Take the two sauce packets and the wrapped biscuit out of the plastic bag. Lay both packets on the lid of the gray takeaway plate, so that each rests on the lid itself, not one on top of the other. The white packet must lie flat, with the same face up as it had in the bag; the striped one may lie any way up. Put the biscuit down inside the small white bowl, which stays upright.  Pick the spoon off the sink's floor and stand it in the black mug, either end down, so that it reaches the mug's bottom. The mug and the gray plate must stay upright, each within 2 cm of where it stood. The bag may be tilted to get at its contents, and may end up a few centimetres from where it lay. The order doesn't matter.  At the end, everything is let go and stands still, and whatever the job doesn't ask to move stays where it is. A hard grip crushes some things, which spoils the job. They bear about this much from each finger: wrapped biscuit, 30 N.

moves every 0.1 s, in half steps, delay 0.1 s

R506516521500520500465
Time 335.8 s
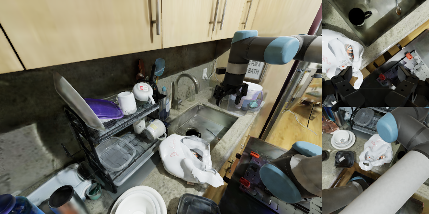C531 R579582384502600500599498511085

R513532544500540500465
R521550569500564500465
R527566585500580502490
R533578598500594502477
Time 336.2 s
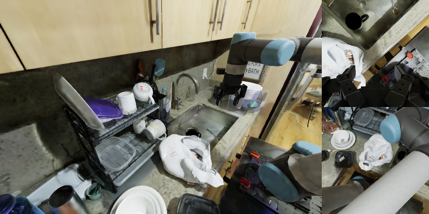C531 R580585389502600500600498497066

R536584607500602502490
R538590613500608502500
R539594617500610502500
R539600619500612502500
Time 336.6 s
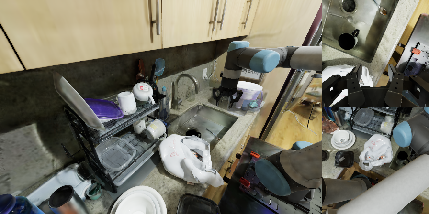C531 R584594402501600500590499457050

R539602619500614502500
R539606619500614500500
R541610619500616500500
R541614619498616500500
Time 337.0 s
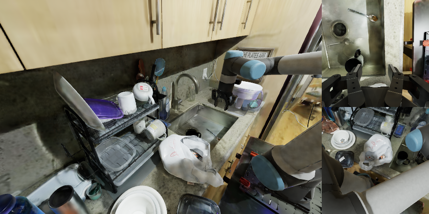C531 R588605417500600501561500421050

R541616619498616500500
R541620619498614502500
R541622619498614502500
R541626619500614500500
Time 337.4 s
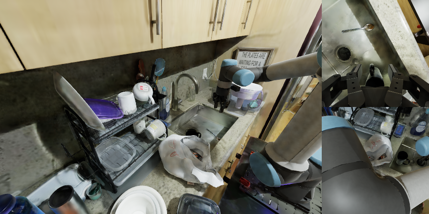C531 R592618431500600500518500402050

R539630619500614500500
R539638619500616500500
R539644617498616500500
R539658615498616500500
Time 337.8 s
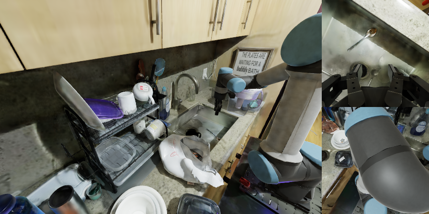C531 R597633446500600500470500404050

R538670611498614500500
R535676601498608498500
R532680590498602498500
R528664574498586498500
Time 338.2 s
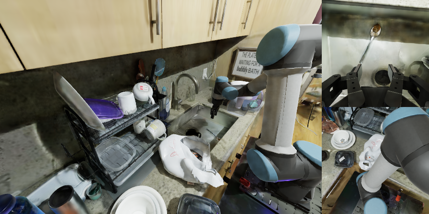C531 R601652460500600500430500428050

R524648559498574498500
R518608538498550500500
R511572523498532500500
R507542511498518500500
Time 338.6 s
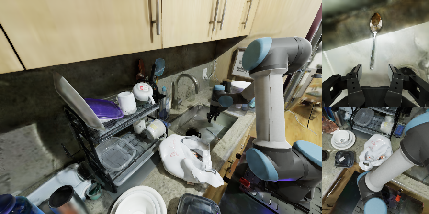C531 R604670467501600499411500454050

R504522504498508500500
R502512500
R502506500
R502504498
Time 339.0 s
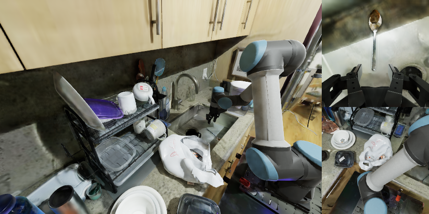C531 R604673469501600499409500458050

hold
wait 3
R500520500
R500540504500502500500
R499566506
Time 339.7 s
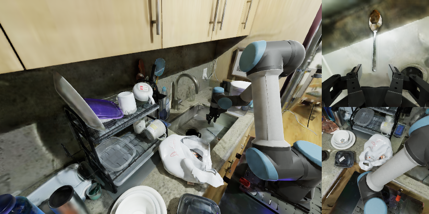C531 R605674469501600498409500459050

R499586510
R499596510
R499602510500504500500
R499594508
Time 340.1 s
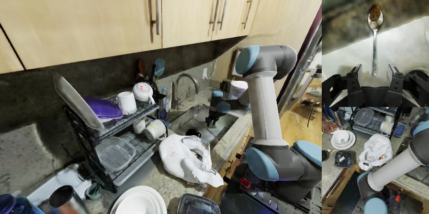C531 R605684469501600498409500459050

R499586506
R500572504
R500558504
R500540504
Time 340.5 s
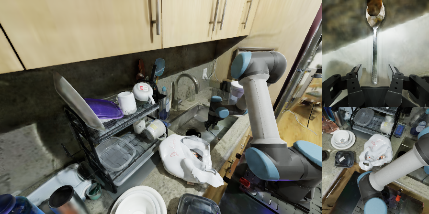C531 R605694470501600498408500461050

R500524504
R500514504
R500506502
hold
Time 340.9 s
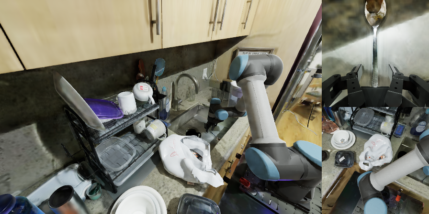C531 R605698470501600498408500461050

hold
hold
hold
hold
R500498500500500500460
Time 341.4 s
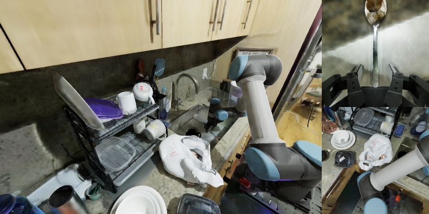C531 R605699470501600498408500461050

R500500500500500500460
R500500500500500500460
hold
R500500500500500500462
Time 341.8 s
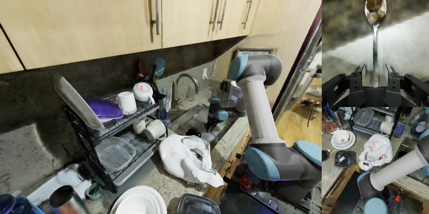C531 R605699470501600498408500461031

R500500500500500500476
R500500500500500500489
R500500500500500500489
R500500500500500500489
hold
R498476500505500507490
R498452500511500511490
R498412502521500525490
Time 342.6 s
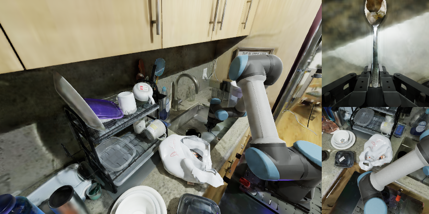C531 R605698470500600498408499461011

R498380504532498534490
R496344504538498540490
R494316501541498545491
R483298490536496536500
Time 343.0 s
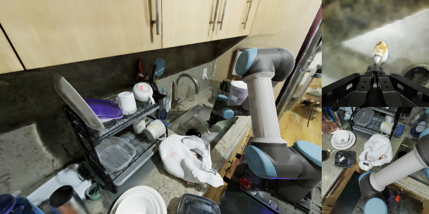C531 R604685470488599509408492460001

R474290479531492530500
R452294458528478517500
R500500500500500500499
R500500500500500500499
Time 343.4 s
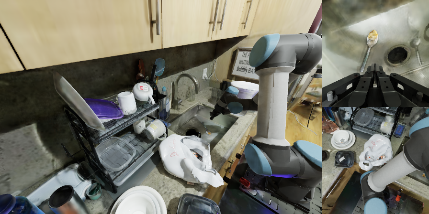C531 R602662469474594522411486456001

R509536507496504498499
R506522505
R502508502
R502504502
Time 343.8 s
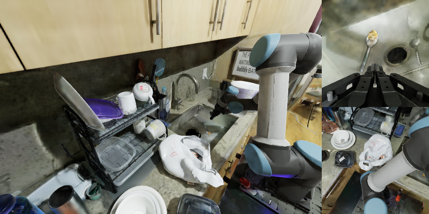C531 R602663469475594521411486457001

hold
hold
R497520524492508495540
R493536545485514488540
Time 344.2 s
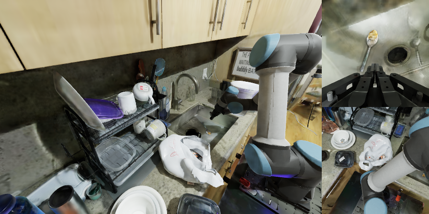C531 R602664470475594521411486457001

R486558573476524481540
R479574594469532474540
R476594610463536470537
R473608618461538468523
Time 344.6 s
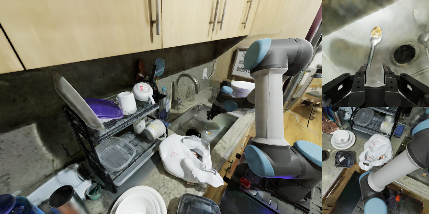C531 R601670477483597515407489466033

R475618602465534472510
R477626584470528477508
R482620556480520484500
R486614535487512489500
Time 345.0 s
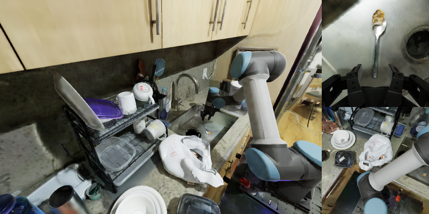C531 R599683490496600502402497481050

R492594519493506493500
R493578507496502496500
R496554504
R496534502
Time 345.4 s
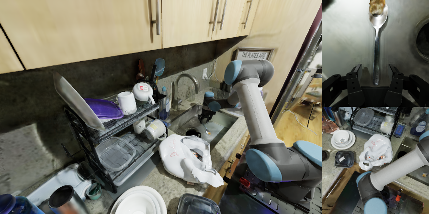C531 R598695493500600498401500485050

R496518500
R496508500
R496504500
R496502500
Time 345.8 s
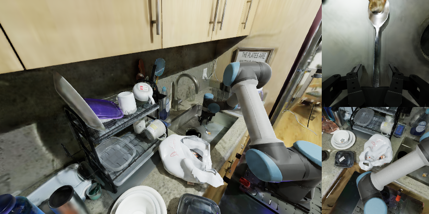C531 R598698493500600498401500485050

hold
hold
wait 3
R500498500500502500460
R500498500500502500460
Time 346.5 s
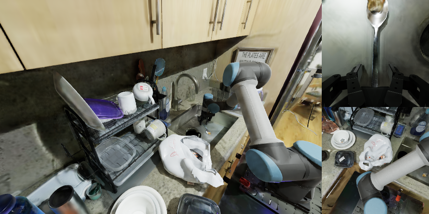C531 R597699493500600498401500485050

R500498500500502500460
hold
R500498500500500500462
R500498500500500500476
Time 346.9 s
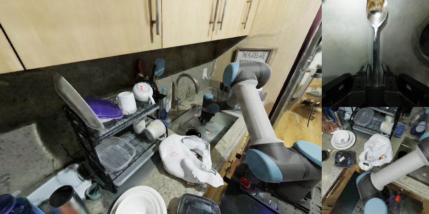C531 R597699493500600498401500486017

R500498500500500500489
R500498500500498500489
R500498500500498500489
hold
R500476500
R500452502
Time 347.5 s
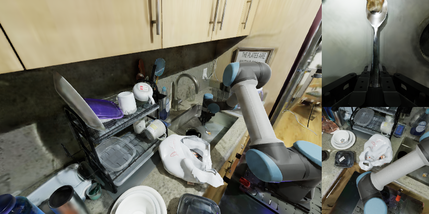C531 R597699493500600498401500485011

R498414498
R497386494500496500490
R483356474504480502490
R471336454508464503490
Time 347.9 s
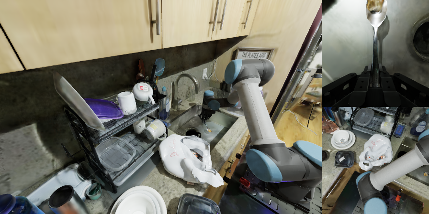C531 R597690493500600498401500485007

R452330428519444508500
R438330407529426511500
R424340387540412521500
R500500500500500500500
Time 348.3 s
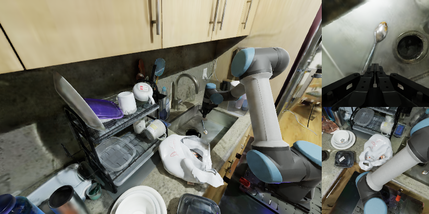C531 R592670486497600504406499465001

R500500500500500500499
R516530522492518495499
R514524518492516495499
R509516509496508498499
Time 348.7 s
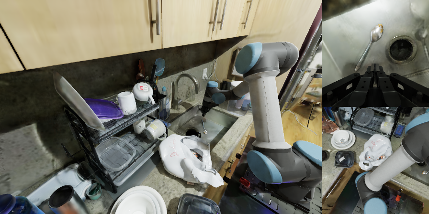C531 R590666484495600508409499458001

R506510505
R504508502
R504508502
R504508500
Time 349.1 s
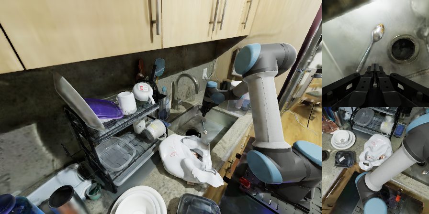C531 R591666485496600507408499460001

R504506500
hold
hold
hold
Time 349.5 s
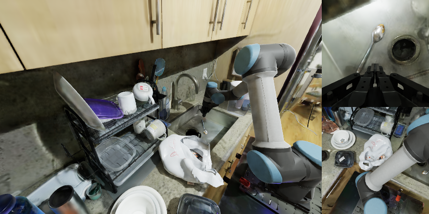C531 R592667485496600506408499460001

hold
hold
R505512525500518500535
R513526548500536498535
R522544577500558498535
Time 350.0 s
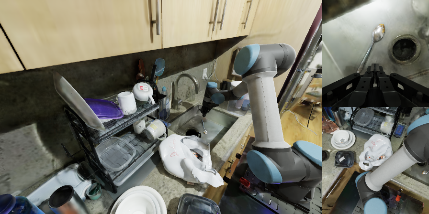C531 R592668485496600506407499462001

R527556598498576498535
R529558600498576498523
R528556594498572498509
R521542567498552498500
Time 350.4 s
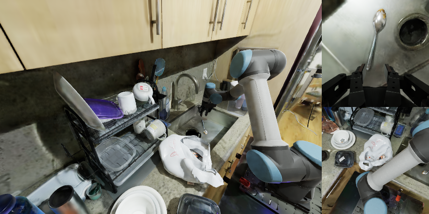C531 R595673496499600507401500488036

R513528542500534500500
R507516523500518500500
R503508510500508500500
R502504504
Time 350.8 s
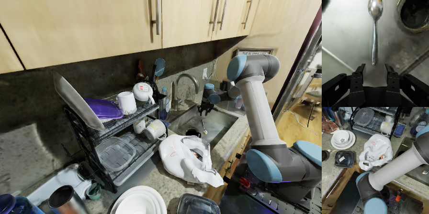C531 R596677502500600507400500506035

hold
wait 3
R501522506
R503542512
R502568518
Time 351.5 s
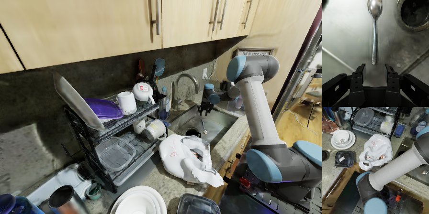C531 R597678503501600507400500507035

R503586525
R504592523
R502592518
R503578512
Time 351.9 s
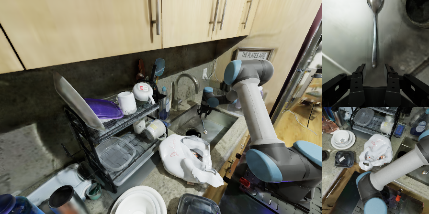C531 R597688505501600507400500507035

R501566508
R499544506
R500528504
R500514502
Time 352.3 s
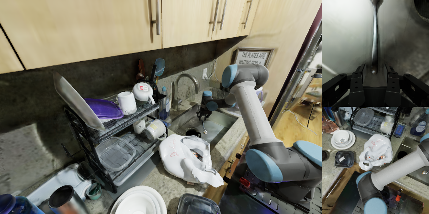C531 R597696506501600507400500507035

R500506502
hold
hold
hold
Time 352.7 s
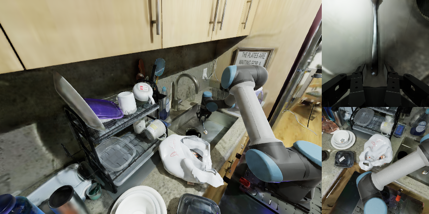C531 R597697507501600507400500507035

hold
R500500500500500500464
R500500500500500500464
R500500500500500500464
hold
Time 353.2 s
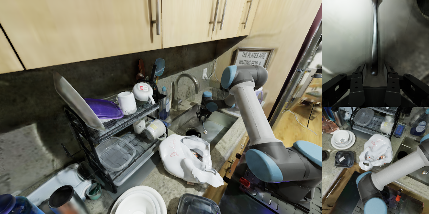C531 R597697507501600507400500506030

R500502500500500500476
R500502500500500500487
R500502500500500500487
R500500500500500500487
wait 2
R500490500504500500490
R500480500510500499490
R500466498520498498490
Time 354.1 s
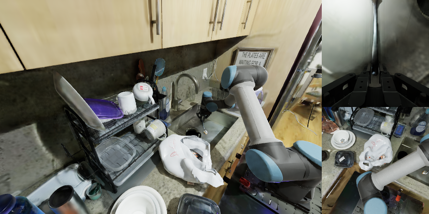C531 R597697507501600508400500506013

R498450496528496499490
R497436488536488498490
R496426479542482499490
R495426473542476501490
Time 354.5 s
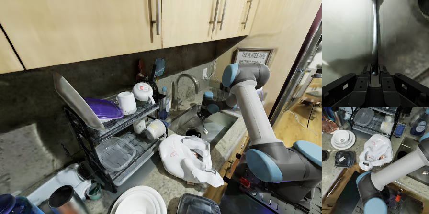C531 R598693506501598517400500505013

R494428467540472500490
R493444473530476501490
R496460481520484500490
R497472488512490499490
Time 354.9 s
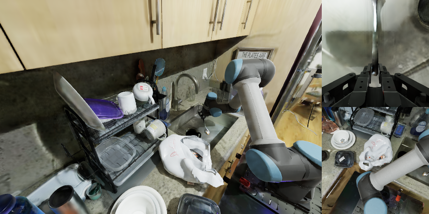C531 R597686503498594533400500495013

R499482494506496501490
R498486498
R498490500
R498492500
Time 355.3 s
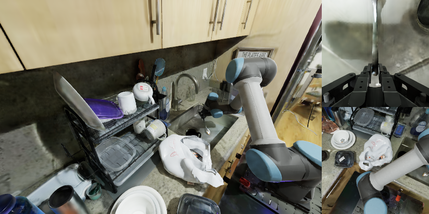C531 R597684502497593536400500492013

R500494500
hold
hold
hold
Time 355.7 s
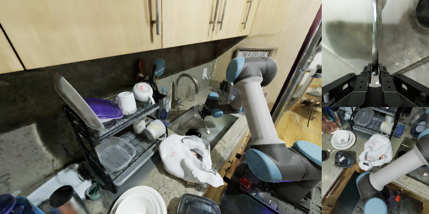C531 R597683502497593536400500492013

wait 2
R498488486508488501490
R497474473518476502490
R493456453530458505490
R489442436537446508490
R485432422543432513490
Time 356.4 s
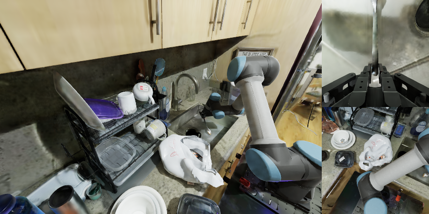C531 R596681499492591541401499483013

R482428409547424515490
R479426401546416521490
R476426395545410525490
R472428390543406529490
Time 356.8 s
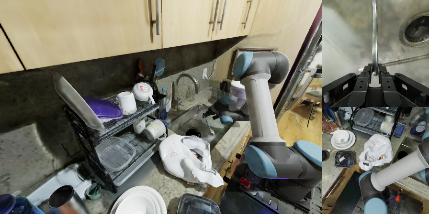C531 R594672488469580551413498450013

R468428388543404533490
R466430390538402536490
R464432391536402540490
R460432393529402546490
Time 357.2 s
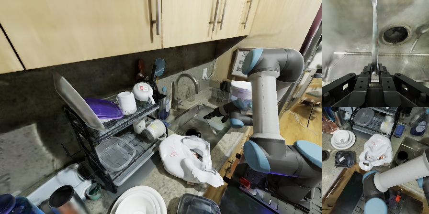C531 R591665476442568545437498422013

R459432399523406545490
R468444422518428538490
R466440430510430533490
R470446446507446525490
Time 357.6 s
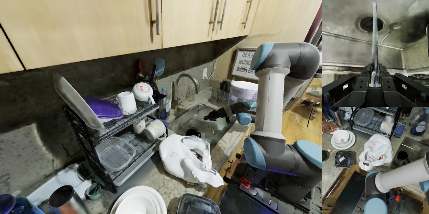C531 R586658464418553524471499404013

R464438444506438523490
R471446452504450517490
R458420443502438518490
R447396434500426522490
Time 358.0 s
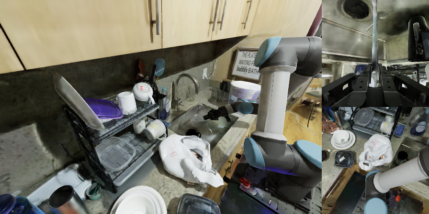C531 R583652457410544504495499400013

R434372424497422524490
R425350415495420526490
R418338408495428526490
R412334406493436523490
